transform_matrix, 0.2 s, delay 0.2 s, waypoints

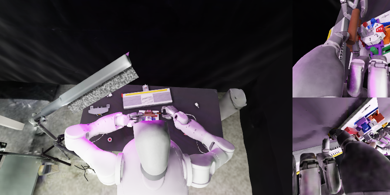R 425 -92 29, 5 48 -88, -100 3 -4, 13, tips -41 -84 195, -41 -105 195, -26 -79 97, -5 -80 91, 14 -85 82. L 393 62 90, 20 -98 -5, -1 5 -100, 17, tips -40 88 191, -40 116 192, -22 83 95, -3 85 90, 15 90 78. Camera 7 29 1301, 40 1 -91, 1 -100 -1
right matrix: -0.008 -0.999 0.053 0.425 -0.878 0.033 0.478 -0.092 -0.479 -0.043 -0.877 0.029; gripper: 0.013; thumb: -0.041 -0.084 0.195; index: -0.041 -0.105 0.195; middle: -0.026 -0.079 0.097; ring: -0.005 -0.080 0.091; little: 0.014 -0.085 0.082
left matrix: -0.980 -0.010 0.200 0.393 -0.200 0.048 -0.979 0.062 0.000 -0.999 -0.049 0.090; gripper: 0.017; thumb: -0.040 0.088 0.191; index: -0.040 0.116 0.192; middle: -0.022 0.083 0.095; ring: -0.003 0.085 0.090; little: 0.015 0.090 0.078

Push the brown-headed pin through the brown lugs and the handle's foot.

right matrix: 0.059 -0.998 0.016 0.426 -0.876 -0.044 0.481 -0.087 -0.479 -0.043 -0.877 0.028; gripper: 0.001; thumb: -0.037 -0.091 0.191; index: -0.038 -0.096 0.191
left matrix: -0.980 -0.011 0.201 0.393 -0.201 0.050 -0.978 0.062 0.001 -0.999 -0.051 0.090; gripper: 0.000
